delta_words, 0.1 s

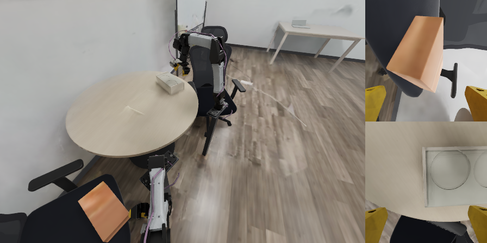R -15 473 968, -24 97 -7, -62 -10 78, 93. L -246 867 97, -94 28 -19, -27 -96 -11, 93. Camera 660, 1 74 68, 100 -2 0

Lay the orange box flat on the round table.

R right 0 tipaway 0 open 1 L right 4 down 12 away 1 tipnear 4 ccw 1 tipleft 6 open 1
